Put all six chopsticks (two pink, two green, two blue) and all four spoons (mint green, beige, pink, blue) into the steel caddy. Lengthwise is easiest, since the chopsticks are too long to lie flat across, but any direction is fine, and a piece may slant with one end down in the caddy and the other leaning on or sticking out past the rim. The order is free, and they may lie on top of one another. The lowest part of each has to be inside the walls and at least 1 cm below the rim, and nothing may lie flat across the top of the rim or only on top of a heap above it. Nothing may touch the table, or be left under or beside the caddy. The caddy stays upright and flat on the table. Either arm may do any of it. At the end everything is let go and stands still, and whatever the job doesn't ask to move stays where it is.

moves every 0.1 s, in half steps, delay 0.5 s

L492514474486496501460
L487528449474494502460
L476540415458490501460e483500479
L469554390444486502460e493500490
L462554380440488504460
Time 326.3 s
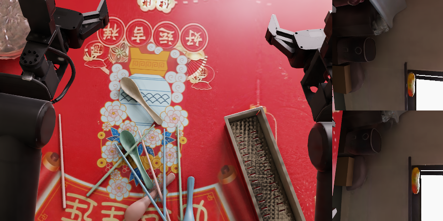C573 R567655350492527596600501508107e569653213 L458653359521524595598499478107e434653224

L464554380440486502469
L464550384440484502485
L449564363428484505495e397472519
L439578330412482506500e321438498
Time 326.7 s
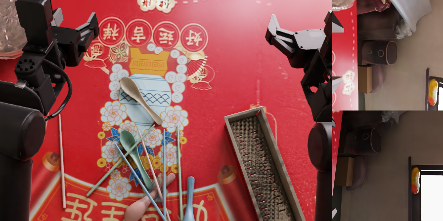C573 R567655350492527596600501508107e569653213 L454661346516548586599495485060e433653222

L423588299396478507500e257388490
L409598275384474508500e245358493
L396612256373472512500e263342500
L395608276383472516500e314356504
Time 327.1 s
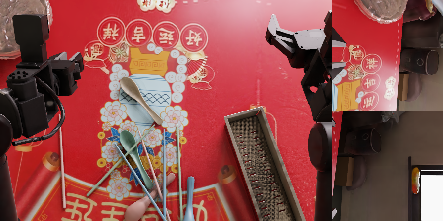C573 R567655350492527596600501508107e569653213 L451671327510574567600492494023e431652223

L404590314403476518500e370382509
L433552390443486516500e434432506
L476518468484498507500
hold
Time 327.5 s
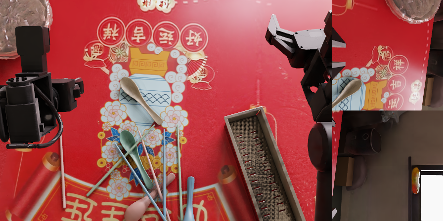C573 R567655350492527596600501508107e569653213 L451678313511588546599488499022e410644223

hold
hold
L500526500
L502550498
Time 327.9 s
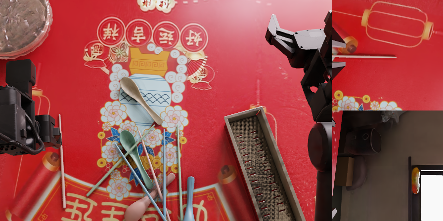C573 R567655350492527596600501508107e569653213 L438691286501600500599499514022e389627224

L508554495e501498510
L506548496e493488514
L496524498
L500508498
hold
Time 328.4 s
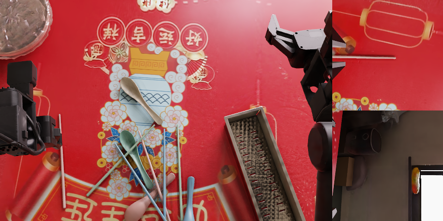C573 R567655350492527596600501508107e569653213 L437694286500600501599500514022e389628224

hold
L498520500
L498538500500498502500
L502542496
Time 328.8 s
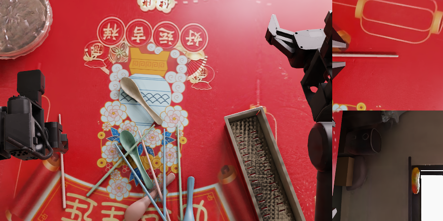C573 R567655350492527596600501508107e569653213 L438701286501600500599499514022e389627225

L506536498e503502510
L504518500500500500478e497494510
L498504500500502502478
L498500500500502500489
hold
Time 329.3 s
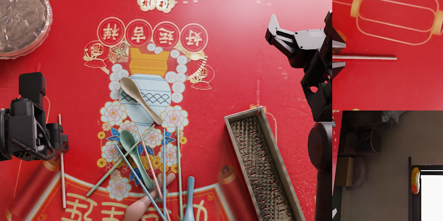C573 R567655350492527596600501508107e569653213 L438706286500600500599500515022e390628225

hold
hold
L500476500
L500450500
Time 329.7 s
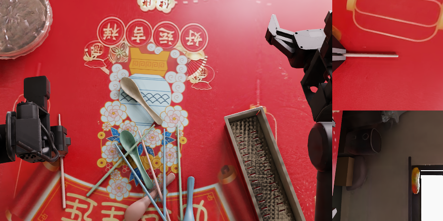C573 R567655350492527596600501508107e569653213 L438709286500600500599500514004e390629226

L512426503
L524414500
L534436500e481468521
L532462502e486472525
L518484497
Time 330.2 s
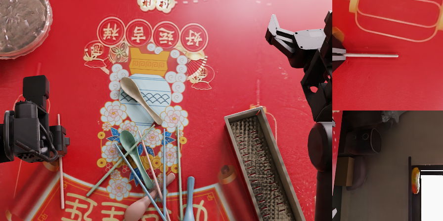C573 R567655350492527596600501508107e569653213 L438706285500600499599500514004e390627227

L508494497
hold
hold
hold
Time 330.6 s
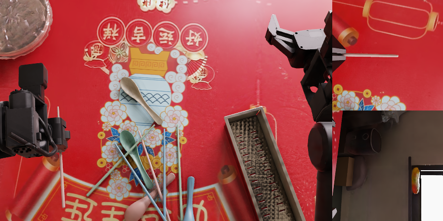C573 R567655350492527596600501508107e569653213 L443693285500600500599500515004e386623229

L528500498500498498497
L552500497502498496497
L596500494501498490497e534534522
L620500494501496490497e546542533
L636498493503498490497
L642498491503498488497
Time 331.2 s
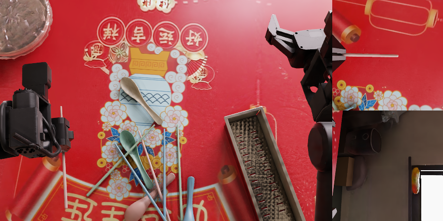C573 R567655350492527596600501508107e569653213 L445691285500600500599500514004e387622230

L642498491503496486497
L640498493503498488497e570528554
L638498491501498490497e576524553
L638498493503498490497
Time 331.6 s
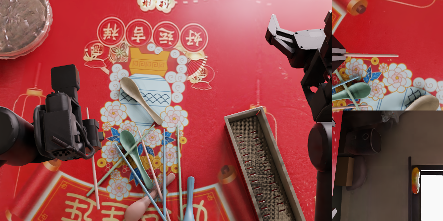C573 R567655350492527596600501508107e569653213 L463692284504600501598496518004e394629235

L638498491503498488497
L638500489501496488497
L638500491501496490497e600514531
L638498491501496490497e601502535
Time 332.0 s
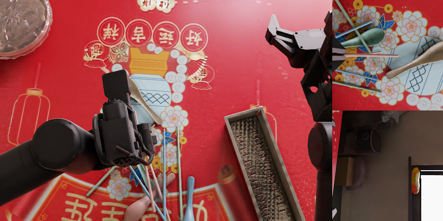C573 R567655350492527596600501508107e569653213 L492692283513599503597487521004e409639242

L634498493503498490497
L634498491503498490497
L612512493501498492497
L592526494502498494497e569484515
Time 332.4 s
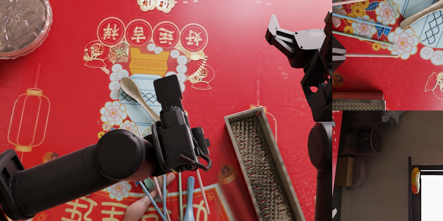C573 R567655350492527596600501508107e569653213 L520691281520598506595479524004e429645247

L550550497e537486516
L520564499
L502562500
L502546496
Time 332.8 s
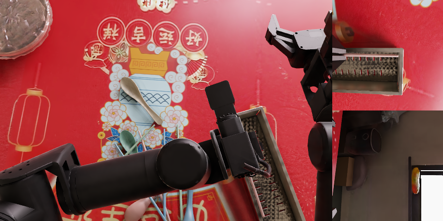C573 R567655350492527596600501508107e569653213 L546692280527596508592471526004e449645251

L504522496
L502506496e498496506
L504498498e499496508
hold
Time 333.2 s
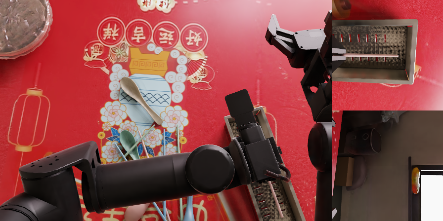C573 R567655350492527596600501508107e569653213 L556702280529595509591469527004e457644252

hold
hold
hold
L500500500500500498514
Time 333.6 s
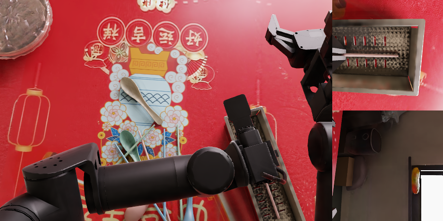C573 R567655350492527596600501508107e569653213 L556706279529595509592470527004e458644252

L500500500500498498513
Re532494498 L500474498500498500510
Re542492499 L500446498
R489512483486496495460 L464428508500504498507e452484535
R476522466474494496460 L425424517500506498506e415478544
R460528440457490493460 L387444525504508502500
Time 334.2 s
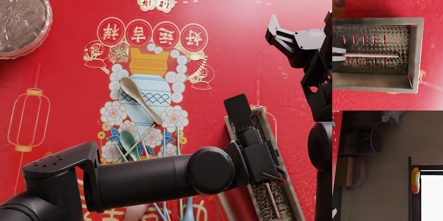C573 R567655350492527596600501508107e570652213 L556706280529595509591469527009e457643253

R449542423443488488460e533486542 L375464520502510500500
R440538416441486486460e514486565 L365476521500512502500
R442540414439486484469 L365474523502510502500
R430542410439488488484 L367472523502510500500
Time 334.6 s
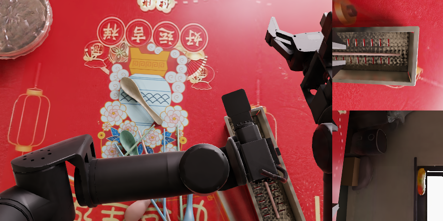C573 R566658347491534594600500510089e574652214 L551695279529595507592470526019e451642256

R430560384427490483495e560452588 L365474521500510500500e377434490
R412568355419492483500e582440583 L365474523502510502500e385424486
R403574332411496482500e616410593 L365474525502510502500
R401584312406504480500e618398594 L365474523502510502500
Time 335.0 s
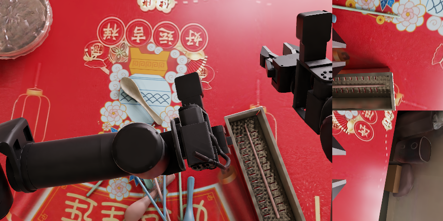C573 R555668332488569572599500517033e577650221 L525688283528596505594471518021e426636259

R414606293402514474500e601396598 L361474525502508504500
R432624286406524468500e566410590 L363476523502510502500
R447626299417528463500e525434579 L363476525502510502500
R459616334438524468500e489470553 L361476525500508504500
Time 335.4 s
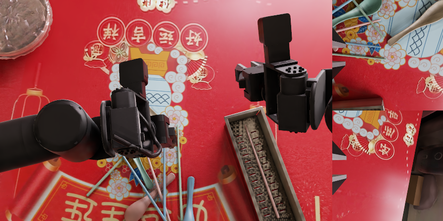C573 R540673323485581557598503522023e582645231 L497684286529596502595471510021e402623256

R464598378460516477500e466500524 L363476525500508504500
R486570433479508487500 L377478522502506502500
R508554467487504491500 L391480521502506502500
R523536480489504491500e507486514 L421486515
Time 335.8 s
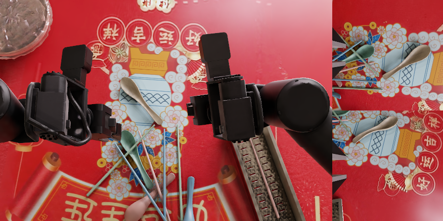C573 R517682301487596524598510515023e591635243 L470679289528596500596472502021e385607248

R525518482491502493500e515474521 L443490514500502502500
R531508490495502492500 L470494506
R531508488493502492500 L488496505
R527510486491502493500
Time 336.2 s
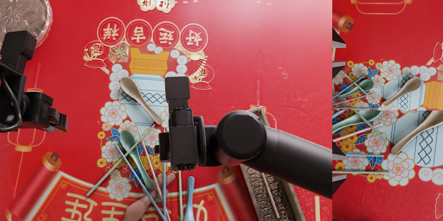C573 R506698282497600504600503505023e586633250 L444675293527596498596473495021e378596241

R527510488493502492500
R520506493496502494500
R512502495
R506502498
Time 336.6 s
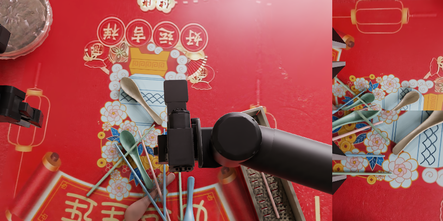C573 R505700282497600503600503505023e586631252 L434673295526597497596474493021e376593239

R504502498
hold
hold
hold
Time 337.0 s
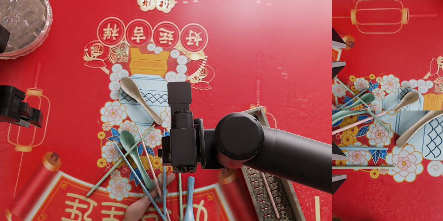C573 R508701280499600501600500504023e587631252 L434673295526597497596474493021e376593239

hold
R500518496
R500538494
R499542492
R500536494e495492512
R498518498500500500477e499488514
R502504502502500498477
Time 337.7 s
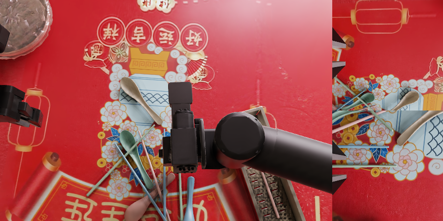C573 R509702280500600500600500504023e587631252 L434673295526597498596474493021e376593239

R498498500500500500488
hold
hold
hold
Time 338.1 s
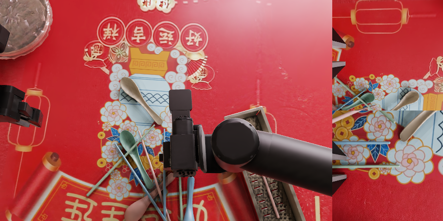C573 R509709279500600500600500503018e586631252 L434673295526597498596474493021e376593239

R498474500
R498450500
R508424505
R522410505e543454519
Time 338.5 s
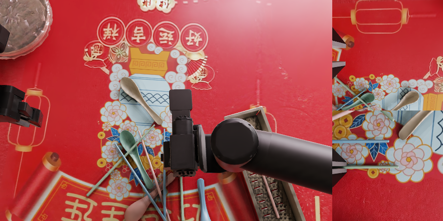C573 R509709279500600500600500503004e586631253 L434673295526597498596474493021e376593239

R528432504e545448521
R532460504
R520486499
R506496502
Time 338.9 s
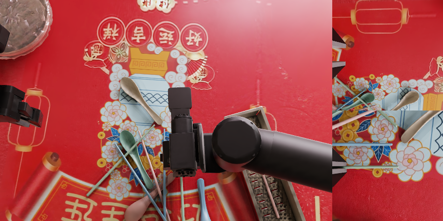C573 R509703278501600499600499504004e588629254 L434673295526597498596474493021e376593239

hold
hold
R524498500500496500497
R548498499500492500497
